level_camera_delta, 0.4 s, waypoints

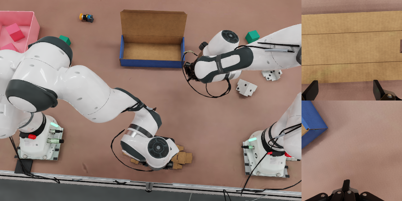R 206 1063 572, -26 97 1, 81 22 -54, 0. L 40 1143 169, 1 100 -1, 99 -1 -16, 88. Camera 1166, 1 92 39, 100 -2 0

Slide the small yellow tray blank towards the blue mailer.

R500500500500500500501 L499507483500496501501
